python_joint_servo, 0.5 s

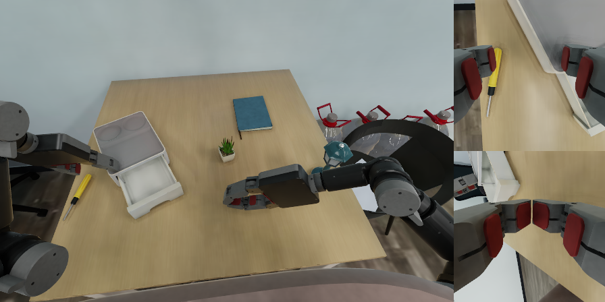R joints -89 78 -132 124 36 -67 -119, 370 -38 73, 20 79 -58, -15 -56 -82, 6. L joints -125 -103 106 -103 9 119 -14, 525 380 95, 37 -2 -93, -5 -100 0, 106. Torso joints 42. Base. Head -7 52. Camera 77 -9 697, 61 -7 -79, -12 -99 0
right.servo_j([-1.553, 1.355, -2.300, 2.165, 0.631, -1.168, -2.079])
right.gripper.move(0.006)
left.servo_j([-2.178, -1.804, 1.850, -1.799, 0.150, 2.069, -0.239])
left.gripper.move(0.106)
torso.move(0.042)
base.move(0.000, 0.000, 0.000)
head.move(-0.121, 0.899)

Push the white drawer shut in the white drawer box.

right.gripper.move(0.005)
left.servo_j([-2.125, -1.859, 1.913, -1.877, 0.242, 2.126, -0.302])
